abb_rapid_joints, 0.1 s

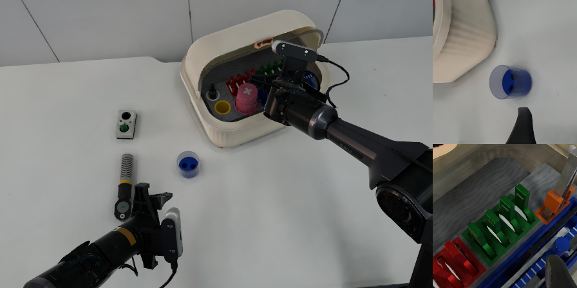R joints 31 115 -86 -56 49 88, 486 -177 191, 65 -29 -70, -42 -91 -1, 23. L joints -38 72 -18 18 -8 46, 226 119 155, 54 -49 -68, -77 2 -63, 59. Camera 9 43 896, 43 -5 -90, -11 -99 0
T_ROB_R: MoveAbsJ [31.3,114.9,-85.9,-55.6,49.4,88.4], vmax, fine, tool0;
T_ROB_R: g_MoveTo 23.2;
T_ROB_L: MoveAbsJ [-38.3,72.5,-18.1,18.1,-7.7,45.8], vmax, fine, tool0;
T_ROB_L: g_MoveTo 58.7;

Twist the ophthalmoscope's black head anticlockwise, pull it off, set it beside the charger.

T_ROB_R: MoveAbsJ [31.5,114.8,-86.1,-55.2,49.9,87.6], vmax, fine, tool0;
T_ROB_R: g_MoveTo 23.4;
T_ROB_L: MoveAbsJ [-36.7,78.0,-21.9,28.4,0.6,56.0], vmax, fine, tool0;
T_ROB_L: g_MoveTo 59.4;
